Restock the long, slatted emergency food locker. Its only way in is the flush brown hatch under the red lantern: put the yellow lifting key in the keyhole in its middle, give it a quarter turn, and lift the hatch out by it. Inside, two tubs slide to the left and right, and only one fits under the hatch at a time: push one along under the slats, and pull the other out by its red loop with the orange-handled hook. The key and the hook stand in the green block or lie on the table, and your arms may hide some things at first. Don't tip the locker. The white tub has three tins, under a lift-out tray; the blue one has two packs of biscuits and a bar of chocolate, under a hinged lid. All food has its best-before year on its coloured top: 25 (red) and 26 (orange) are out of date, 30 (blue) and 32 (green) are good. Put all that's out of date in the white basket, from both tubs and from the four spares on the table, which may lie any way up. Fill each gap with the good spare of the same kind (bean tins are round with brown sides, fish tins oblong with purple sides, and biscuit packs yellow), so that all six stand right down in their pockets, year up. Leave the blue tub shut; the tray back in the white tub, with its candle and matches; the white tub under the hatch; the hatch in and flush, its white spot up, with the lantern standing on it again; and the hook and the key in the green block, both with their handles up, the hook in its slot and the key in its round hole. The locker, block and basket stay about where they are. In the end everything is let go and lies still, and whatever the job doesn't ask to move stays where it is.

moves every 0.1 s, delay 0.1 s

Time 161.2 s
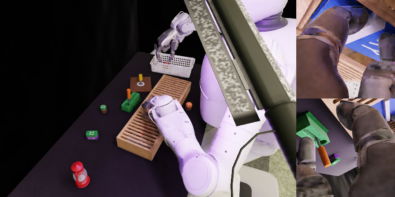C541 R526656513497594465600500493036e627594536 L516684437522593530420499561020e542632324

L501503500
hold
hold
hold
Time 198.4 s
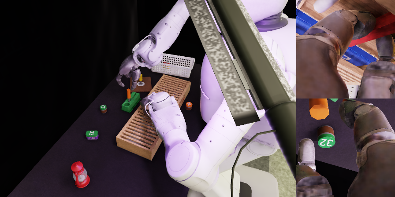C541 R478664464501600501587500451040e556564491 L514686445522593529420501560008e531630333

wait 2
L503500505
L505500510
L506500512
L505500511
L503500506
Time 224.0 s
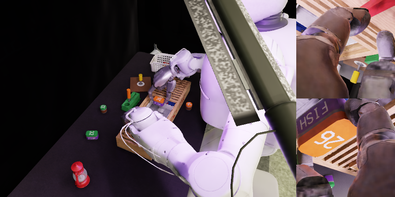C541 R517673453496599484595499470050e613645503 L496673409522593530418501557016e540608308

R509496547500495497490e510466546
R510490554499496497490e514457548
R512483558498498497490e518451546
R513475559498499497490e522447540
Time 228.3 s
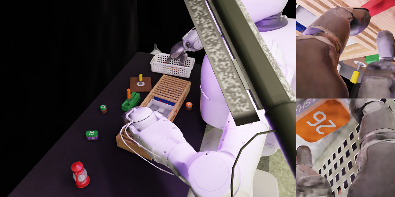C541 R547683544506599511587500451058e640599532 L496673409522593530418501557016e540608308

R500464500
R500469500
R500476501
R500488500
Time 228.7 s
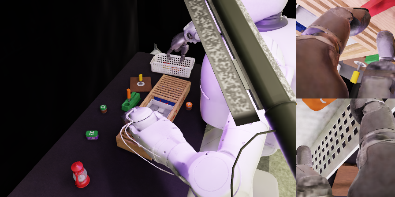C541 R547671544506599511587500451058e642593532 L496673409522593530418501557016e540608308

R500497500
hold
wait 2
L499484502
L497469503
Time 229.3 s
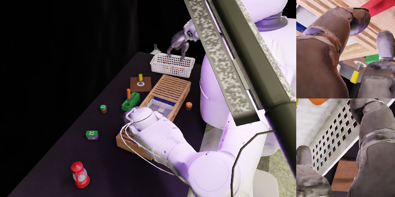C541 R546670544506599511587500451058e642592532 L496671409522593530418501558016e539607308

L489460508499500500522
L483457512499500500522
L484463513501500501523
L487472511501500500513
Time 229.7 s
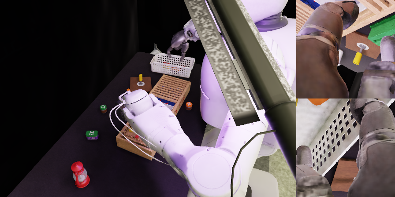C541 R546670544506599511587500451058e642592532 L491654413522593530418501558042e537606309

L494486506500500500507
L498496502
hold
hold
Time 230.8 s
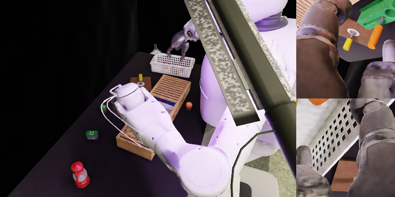C541 R546670544506599511587500451059e642592532 L481655417522592534414501552047e532612316

L462526518503491498500e485521527
L461530522502492498500e482521534
L463532527501492498500e481519539
L466533531500493498500e480516543
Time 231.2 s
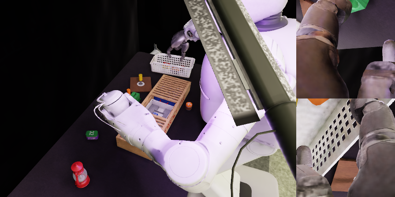C541 R546670544506599511587500451059e642592532 L464668425520590539408503540047e526620329

L469532534498494499500e481512546
L473529535497496501500e482508548
L476525534496497502500e484503548
L479520533495498503500e486499546
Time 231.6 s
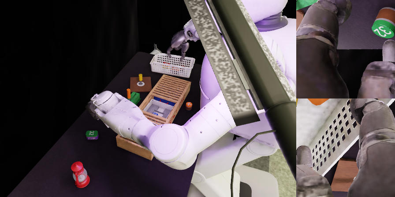C541 R546670544506599511587500451059e642592532 L452681439517592536406504533047e518623348

L481514530494499504500e488496543
L484509525495499504500e491494538
L487505520496499504500e494494531
L490502514496499503500e496494523
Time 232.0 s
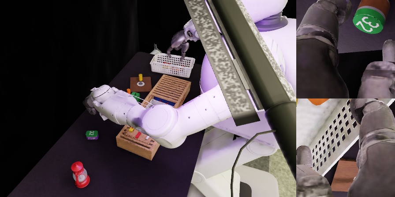C541 R546670544506599511587500451059e642592532 L445686449511595529405501531047e514622363

L494500509498500502500e498496514
L497500504e499499506
hold
hold
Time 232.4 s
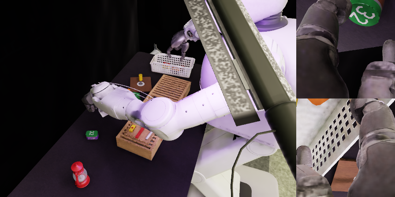C541 R546670544506599511587500451059e642592532 L443686452509596527405500531047e514621369

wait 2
L502506503e501502504
L506519509e504506513
L508523510e505507516
L505512506e503504509
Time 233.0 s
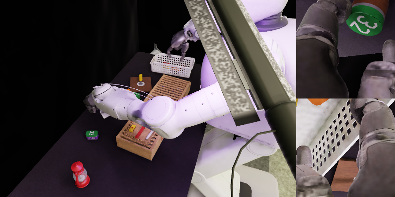C541 R546670544506599511587500451059e642592532 L445692454509596527405500531047e515622371

L501502501
hold
hold
hold
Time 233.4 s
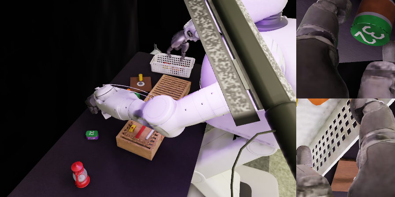C541 R546670544506599511587500451059e642592532 L445692455509596527405500531047e515623373

L501501499
hold
L501500500499500500462
L500500500500500500462
L500500500500500500484
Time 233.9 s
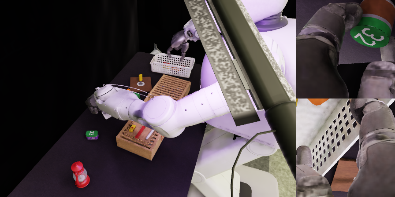C541 R546670544506599511587500451059e642592532 L446692454509596526405500531029e515623372

L500500501500500500485
L501500501500500500485
hold
hold
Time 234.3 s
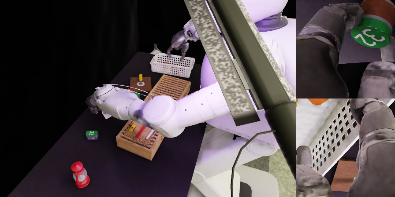C541 R546670544506599511587500451059e642592532 L446692455509596527405500531029e515623372

hold
L500492500
L500483500
L499481499
L499483499
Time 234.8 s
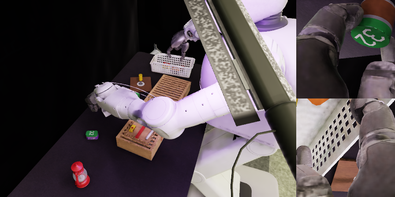C541 R546670544506599511587500451059e642592532 L446687455509596526405500531029e514622370

L500491500
L500498500
hold
hold
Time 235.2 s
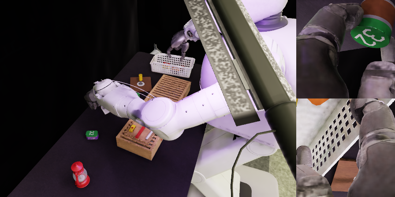C541 R546670544506599511587500451059e642592532 L446685455509596527405500531029e514621368

L501498500e500500498
L505495501e500501493
L511490500502500500490e501502486
L517485499e502502478
L521481497502501500490e503501475
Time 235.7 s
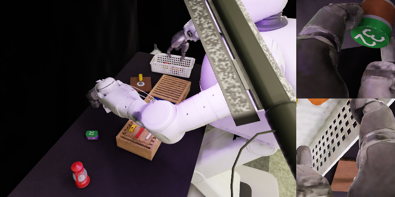C541 R546670544506599511587500451059e642592532 L450681455509596528405500531029e514622363

L526478497503502500490e504501472
L530476494e505500470
L533475492501502500490e505499470
L533476490e506498471
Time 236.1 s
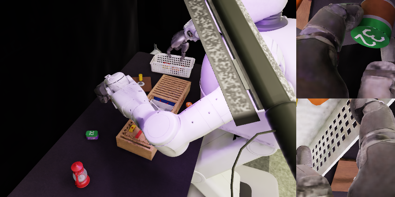C541 R546670544506599511587500451059e642592532 L463670453510595531406499534029e516622351

L532478489500502501490e506497474
L529481490500503501490e506497478
L523486492e504497484
L513492495e502498491
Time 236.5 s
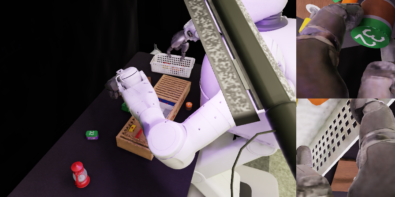C541 R546670544506599511587500451059e642592532 L475662449510595531407498537029e518621343

L505498498e501499497
hold
hold
hold
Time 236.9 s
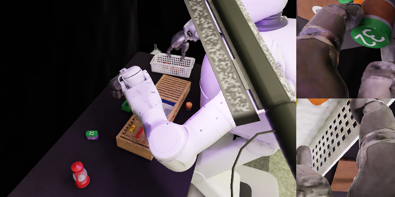C541 R546670544506599511587500451059e642592532 L476662449510595531407498537029e520621340

hold
L511506503501502500490e503503498
L541520508503504499490e510511494
L575530512506506497490e519518489
L594528512509507495490e524521486
L590517509510506494490e524518487
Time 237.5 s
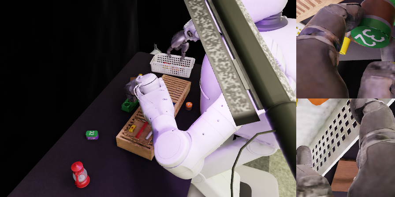C541 R546670544506599511587500451059e642592532 L504671453516591538410497544029e524626338

L561508505507504495490e516511491
L524502501503501498490e507504496
L504500500
hold
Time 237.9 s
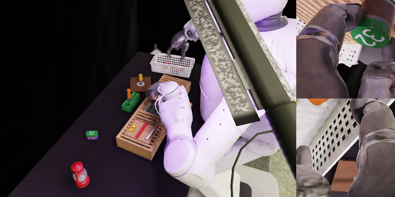C541 R546670544506599511587500451059e642592532 L519673454521588543411499546029e529630335

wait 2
L499505499497500501490
L499510498495500503490
L500511498494500503490
L500510498495500503490
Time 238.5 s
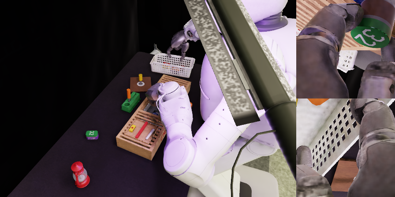C541 R546670544506599511587500451059e642592532 L519677453518591538411499546029e530631336

L499508499496500502490e509511504
L500508499496500501490e512513504
L502508500497500501490
L501507501498500502490
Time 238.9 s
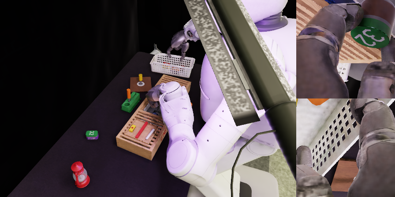C541 R546670544506599511587500451059e642592532 L519680453516593533411499546029e532634338

L500506501498500501490
L500506500498500501490e512511503
L501505500498500501490e516514503
L502505500
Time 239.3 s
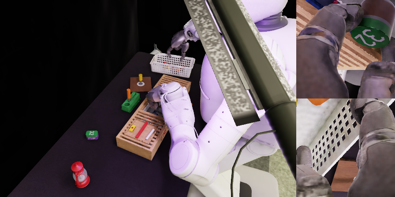C541 R546670544506599511587500451059e642592532 L519683453514594530411498546029e535637339

L501503501499501500490
L501503501
L501503501499500501490e515512504
L500504501e519514504
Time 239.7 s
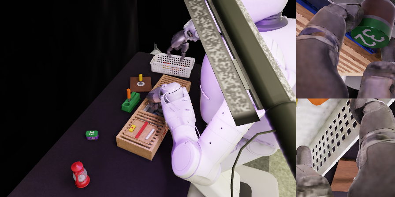C541 R546670544506599511587500451059e642592532 L519684453513595529411498546029e537639340

L502504501
L501503501499501500490
L501504501e512508505
L501504501499500500490e515510505
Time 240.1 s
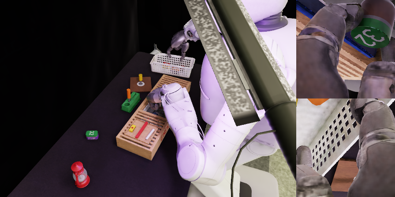C541 R546670544506599511587500451059e642592532 L519685454512595528411498546029e542642341

L502504501
L501503501499500501490
L501503501
L501502501e508505503
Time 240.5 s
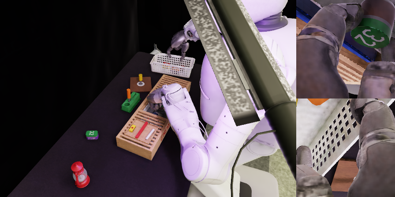C541 R546670544506599511587500451059e642592532 L519687454512596527411498546029e545645342

Le507504502
hold
hold
hold
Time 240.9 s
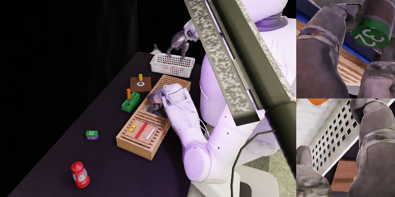C541 R546670544506599511587500451059e642592532 L519687454512596527411498546029e547645343

L500502500
L500503501
L500503502499500501490
L500503502
L500502501
